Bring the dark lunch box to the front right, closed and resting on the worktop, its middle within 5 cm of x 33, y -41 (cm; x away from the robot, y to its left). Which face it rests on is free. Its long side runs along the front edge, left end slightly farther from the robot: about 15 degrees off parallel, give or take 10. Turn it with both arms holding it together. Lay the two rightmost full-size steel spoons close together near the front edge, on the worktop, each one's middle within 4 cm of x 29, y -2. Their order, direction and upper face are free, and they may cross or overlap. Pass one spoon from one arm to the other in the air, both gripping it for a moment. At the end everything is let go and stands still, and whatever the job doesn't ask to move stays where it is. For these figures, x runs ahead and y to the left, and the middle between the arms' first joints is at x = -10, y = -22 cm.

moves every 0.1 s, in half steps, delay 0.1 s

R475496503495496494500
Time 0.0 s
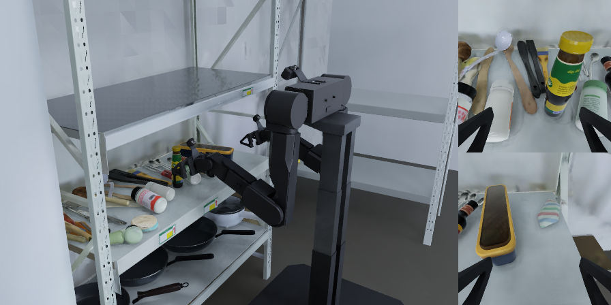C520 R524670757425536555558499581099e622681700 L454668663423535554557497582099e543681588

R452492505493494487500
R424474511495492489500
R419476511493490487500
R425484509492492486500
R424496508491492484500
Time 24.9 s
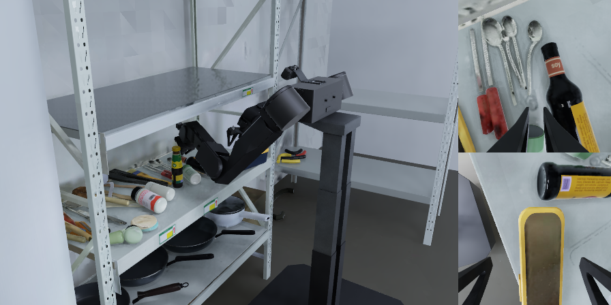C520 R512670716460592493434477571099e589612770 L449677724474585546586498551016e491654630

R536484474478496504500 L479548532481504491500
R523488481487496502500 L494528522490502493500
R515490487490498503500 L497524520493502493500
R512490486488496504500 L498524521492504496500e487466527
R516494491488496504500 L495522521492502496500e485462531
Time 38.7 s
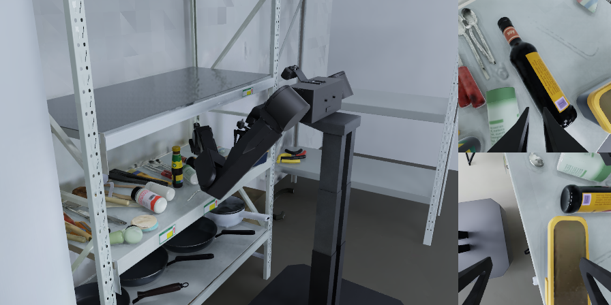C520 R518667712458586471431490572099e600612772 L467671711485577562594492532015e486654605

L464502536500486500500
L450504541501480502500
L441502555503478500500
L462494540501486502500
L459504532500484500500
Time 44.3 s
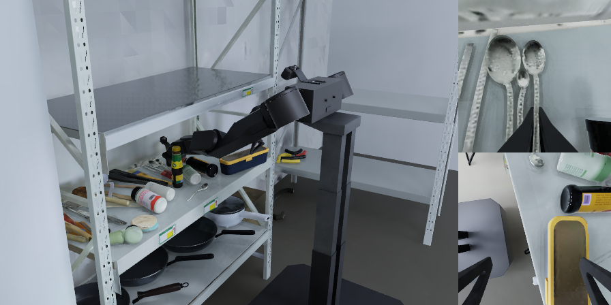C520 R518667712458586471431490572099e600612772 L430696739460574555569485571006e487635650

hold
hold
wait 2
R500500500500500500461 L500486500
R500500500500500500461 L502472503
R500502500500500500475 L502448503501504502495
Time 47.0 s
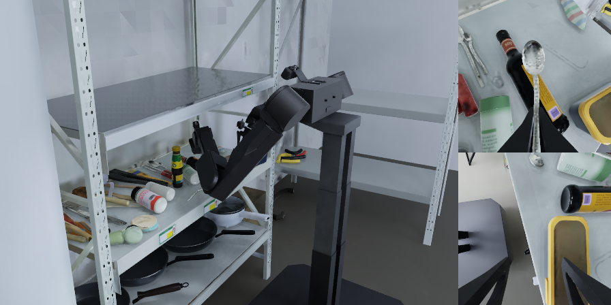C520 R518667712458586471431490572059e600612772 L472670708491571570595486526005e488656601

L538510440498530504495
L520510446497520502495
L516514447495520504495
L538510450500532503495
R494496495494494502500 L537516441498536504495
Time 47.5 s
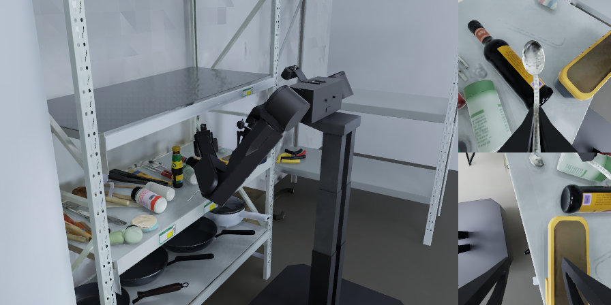C520 R518667712458586471431490572059e600612772 L482669700509569572599488499005e487654590

R489494491488490504500 L537524441495536504495
R479494495484492505500 L536520457496536505495
R472490498483492507500 L533518464495534504495
R477494502491496504500 L512516476495518504495
R477494499491496501500 L502514482495516504495
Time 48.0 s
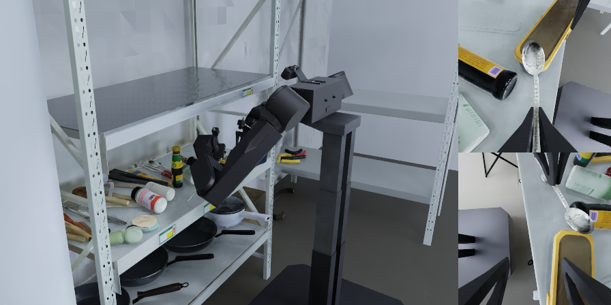C520 R516667709457580457425495565059e599613772 L493671692529569566595490469005e485650584

R480490492487492502500 L509514479495522504495
R473488497488494504500 L506516478495518504495
R479490505494498505500 L496514481495508504495
R482490506495500504500 L495514484496508501495
R485490503 L500512483497512502495
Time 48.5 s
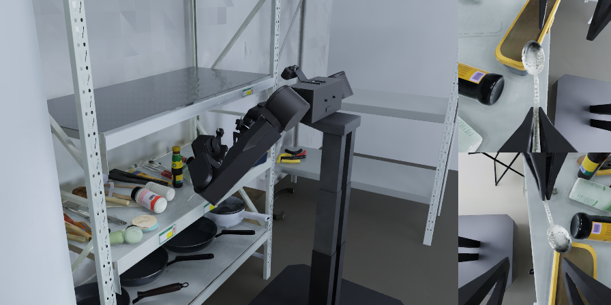C520 R514666706459575448420499560059e597613772 L498672690539570561588492453005e483648584

R484490502497498502500 L498512484495510504495
R483488497495496504500 L500512483495510504495
R481488501495498504500 L500512483497510502495
R484488502495500504500 L497512482496508501495
R485490503 L492512486
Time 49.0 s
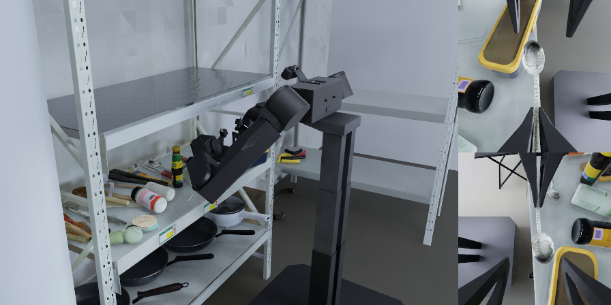C520 R513666706460573445419500558059e596614771 L501672688545570556582493444005e482647586

R488490504 L487512489
R490492503 L486512488
R490490503 L489512488
R490490503 L489512488
R491492501 L489510488
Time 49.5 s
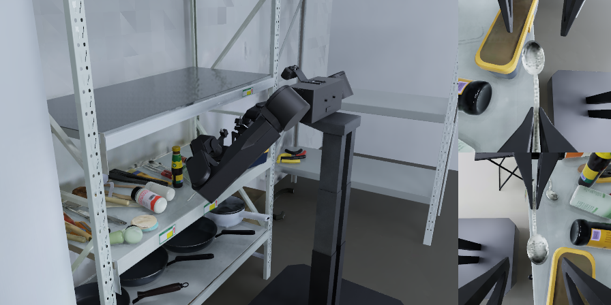C520 R512665706459572444419500559059e596614771 L501673688545570556582492444005e481646586

R496496501 L489508491
R496496501 L494504495
R497496502 L496502498
R497496502
R498496501
R498496501
hold
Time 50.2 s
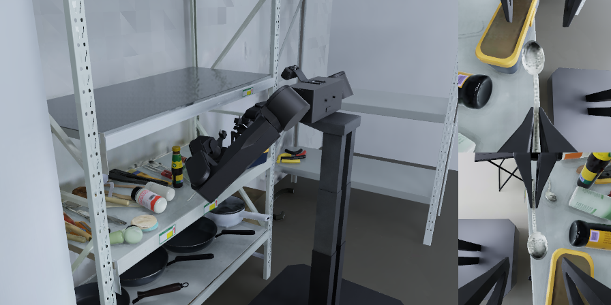C520 R512665706459572444419500559059e595614771 L500674687544571555583492444005e481646585

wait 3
R492520489
R486536481
R486550478
R501546484
R507548490500500493500
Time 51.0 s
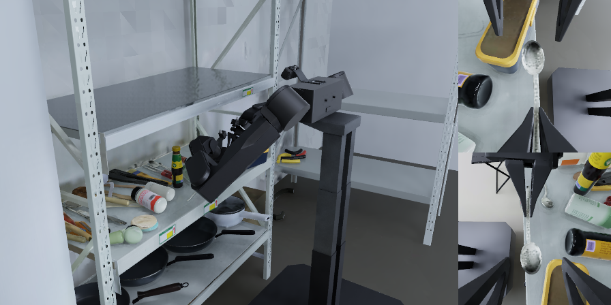C520 R508667703458571444419498559059e591616770 L499674687544571555583492444005e481646585

R503544490
R502546486501500494500
R507544485501500494500
R509540489
R509538489
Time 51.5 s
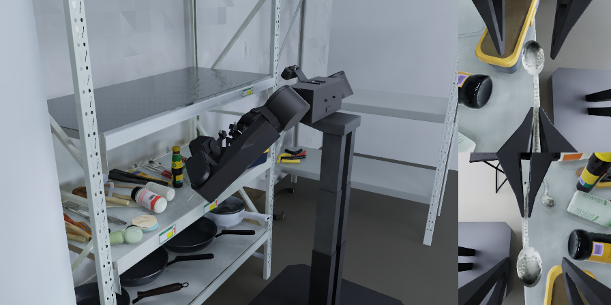C520 R506671701457571444419498559059e589619768 L499674687544571555583492444005e481646585

R510534490
R510536490
R510538490
R510536490501498494500
R513530491501498494500
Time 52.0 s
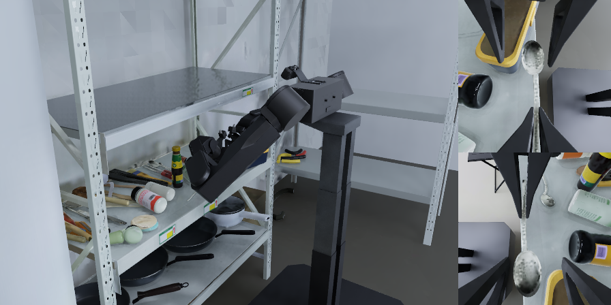C520 R505674700458571444419498559059e588620768 L499674687544571555583492444005e481646585

R512526496
R514524495
R514524495
R514524495
R512520496
R506510498500500497460
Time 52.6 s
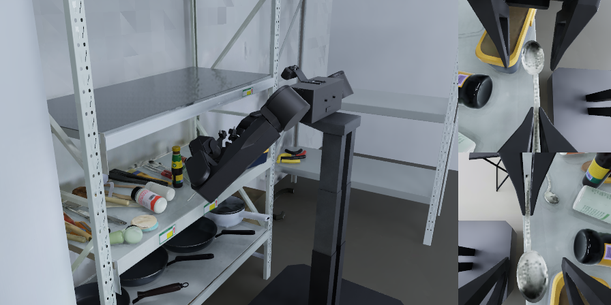C520 R506676699459572444419500559059e588621767 L499674687544571555583492444005e481646585

R501504502500500500460
R500502500500500500469
R501502502500500500485
R500502500500500500485
R501502502500500500485
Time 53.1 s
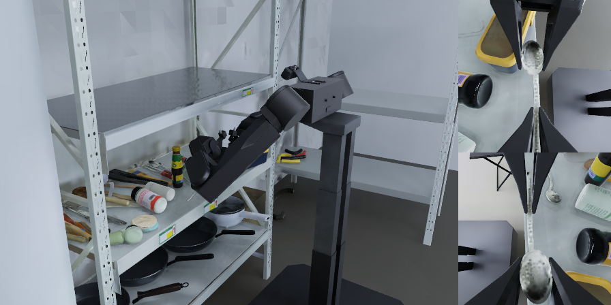C520 R506677699459572444419500558030e588622767 L499674687544571555583492444005e481646585

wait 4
L502500499500500500520
L503500500500500500520
L502500499500500500516
L502500499
hold
hold
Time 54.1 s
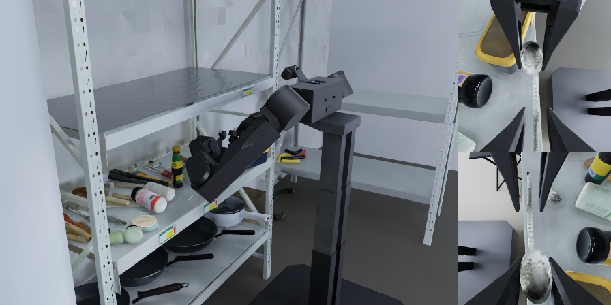C520 R506677700459572444419500559030e588622767 L499674687544571555583492444024e481645583

hold
L492478489
L485454479
L469452461504494505500
L464462450506490505500
L464474440507488503500
R488502484500502500490 L470486435504488499500
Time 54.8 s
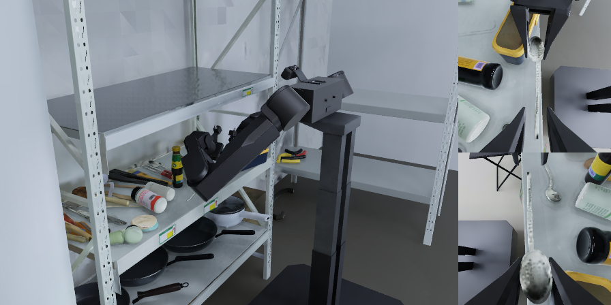C520 R506677700459572444419500559030e587622766 L492666677539571559586495450024e480638573

R477508468500504500490 L470492435504486499500
R474510450496502501490 L467492437504486499500
R470518438496502501490 L469496436504486502500
R465524441498506501490 L468496442504486502500
R462524437497506500490 L469498441502486503500
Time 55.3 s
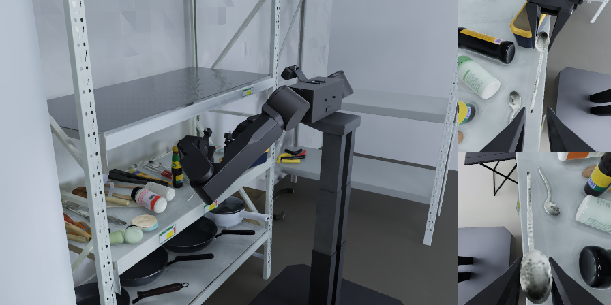C520 R499679690455571445422499563030e580627762 L483664661531568566592496461024e485631556

R475520452 L477500458501490502500
R473524456498504501490e473540466 L479500454501490502500
R463530455498508501490e470544458 L473498453506488501500
R459532440494508499490 L466502436501486502500
R466518453 L474502454498490501500
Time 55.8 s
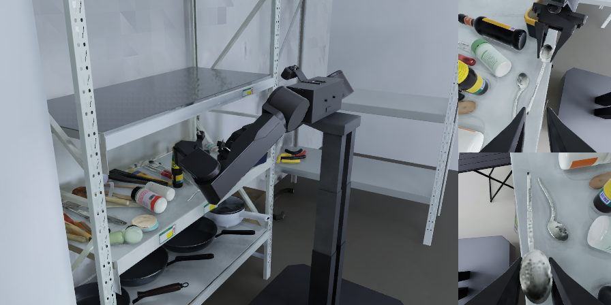C520 R491685676453569445425500566030e572636754 L476662649524565572595499470024e490624545

R473534470 L470504455500488503500
R474558477 L465502449504486502500e526476464
R478580474501506494490 L460506430500484500500
R487558472e487534462 L466504453500486500500
R496536488 L481506477496492501500
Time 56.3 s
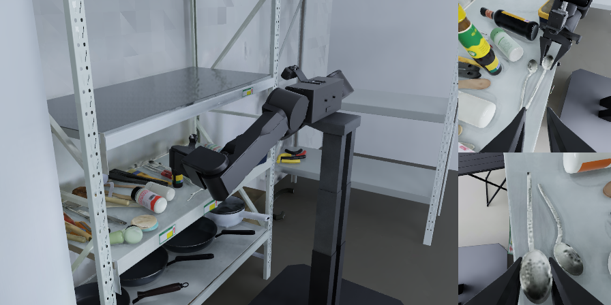C520 R486694668452569446425500566030e565641746 L469661637516564575598500479024e495617537

R495524504 L495506496
R491512509 L499504498
R495506504 L500504500
R497502500500500500517 L500504500
R496502498500500500517 L500504500
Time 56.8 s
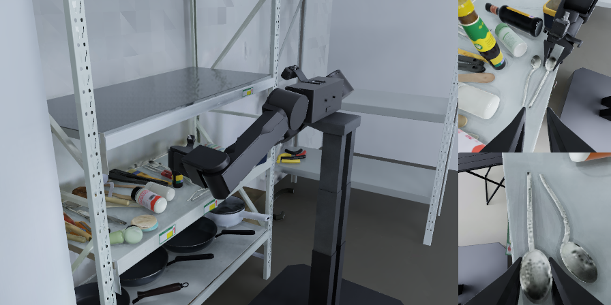C520 R486697669452569446425500567032e565644744 L469661637515564575598500480024e495616536

R494502499501502502514 L500504500
R496502501
hold
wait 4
R510484507
R520466518
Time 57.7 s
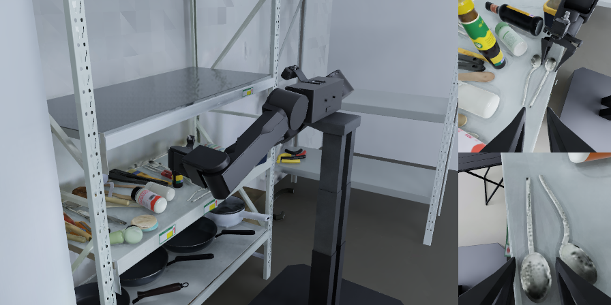C520 R485697669451570447426500567045e566644744 L469662637515565575598500481024e495616536

R528444522
R529438526
R521442519
R513444515498496504500
R508446514
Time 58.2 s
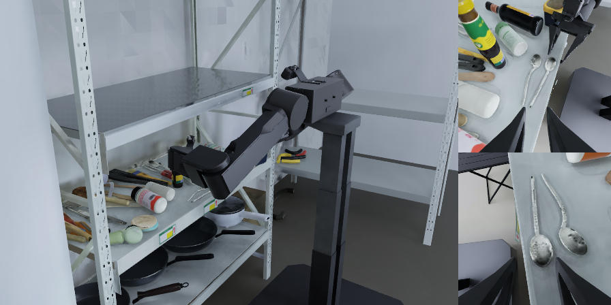C520 R492690673453570446426502567045e571642749 L469662637515565575598500481024e495616536

R505452516
R505458514e515488517
R505462514e513490515
R504464509
R510472507
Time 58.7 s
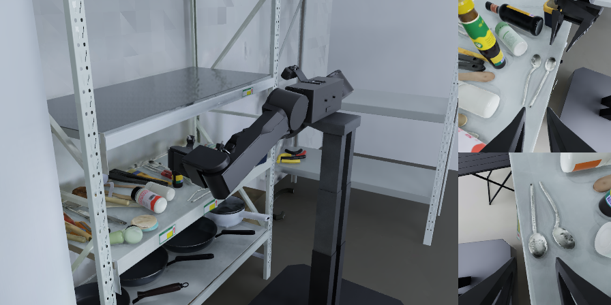C520 R493684676452570447426500567045e574640752 L469662637515565575598500481024e495616536

R510472507
R509472509
R505476506
R501478504
R500480503
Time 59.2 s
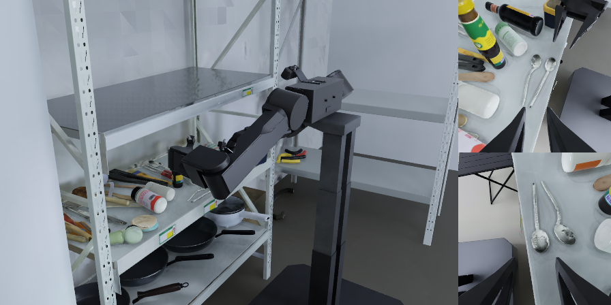C520 R494683676452570446426501567045e575639753 L469662637515565575598500481024e495616536

R500480503
R496484505
R496490505
R500496503
hold
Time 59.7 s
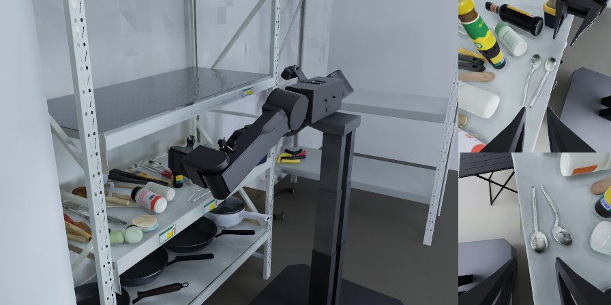C520 R494680677452569446426500567045e575638754 L469662637515565575598500481024e495616536

hold
hold
hold
hold
hold
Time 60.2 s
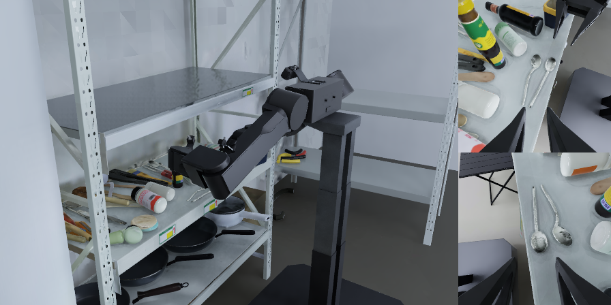C520 R494680677452569446425500567045e575638754 L469662637515565575598500481024e495616536

hold
hold
hold
hold
hold
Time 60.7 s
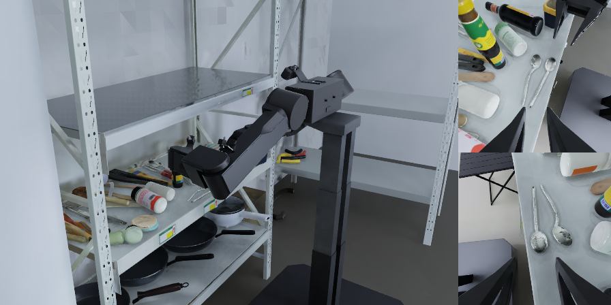C520 R494680677452569446425500567045e575638754 L469662637515565575598500481024e495616536

hold
hold
hold
hold
hold
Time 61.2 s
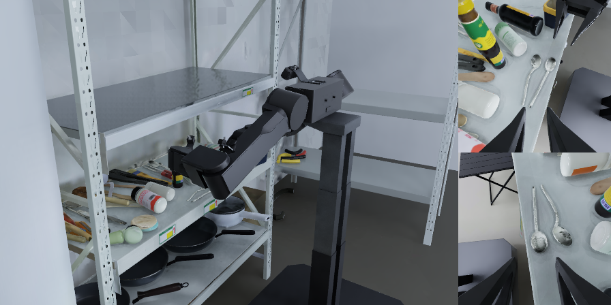C520 R494680677452569446426500567045e575638754 L469662637515565575598500481024e495616536

done
